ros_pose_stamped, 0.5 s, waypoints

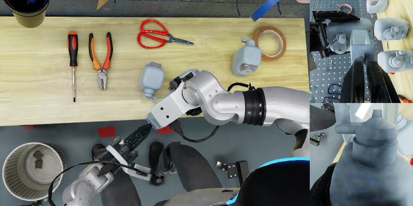R 231 8 153, -1 0 -100, 81 59 -1, 60. L 164 84 145, 68 -73 -6, -4 5 -100, 3. Camera 148 202 876, 10 -18 -98, 0 -98 18
right_pose: {position: {x: 0.2305, y: 0.0077, z: 0.1532}, orientation: {x: -0.453, y: -0.891, z: 0.005, w: 0.005}}
right_gripper: {position: 0.0599}
left_pose: {position: {x: 0.1641, y: 0.0839, z: 0.1449}, orientation: {x: -0.266, y: 0.679, z: -0.636, w: 0.252}}
left_gripper: {position: 0.0035}

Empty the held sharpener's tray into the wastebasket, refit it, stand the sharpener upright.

right_pose: {position: {x: 0.2312, y: 0.0075, z: 0.1534}, orientation: {x: -0.452, y: -0.892, z: 0.003, w: 0.004}}
right_gripper: {position: 0.0196}
left_pose: {position: {x: 0.1748, y: 0.0791, z: 0.1412}, orientation: {x: -0.222, y: 0.673, z: -0.672, w: 0.217}}
left_gripper: {position: 0.0000}
